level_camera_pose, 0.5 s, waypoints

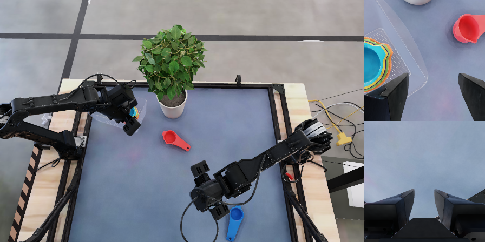R 69 888 145, -40 91 3, 43 22 -88, 29. L -188 890 421, 41 91 11, 62 -19 -76, 49. Camera 1035, 1 90 43, 100 -1 0
R517722286460591503543522412029 L453722355541591511562481424049

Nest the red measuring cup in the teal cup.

R517722286459591503543522412030 L475726344525595520597477489050
